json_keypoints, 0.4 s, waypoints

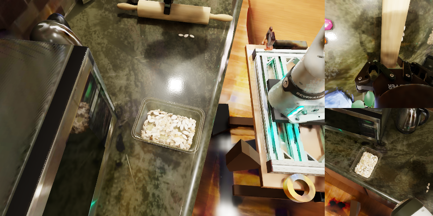R 451 -275 34, 11 41 -90, 9 90 42, 66. Camera 412 429 606, 5 -46 -89, -100 -8 -1
{"arm": {"points": [437.5, -324.3, 142.0, 447.1, -313.4, 15.4, 455.0, -236.2, 51.7]}}

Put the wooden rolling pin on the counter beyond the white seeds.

{"arm": {"points": [445.8, -332.4, 168.4, 455.9, -328.6, 37.2, 462.6, -231.8, 85.2]}}
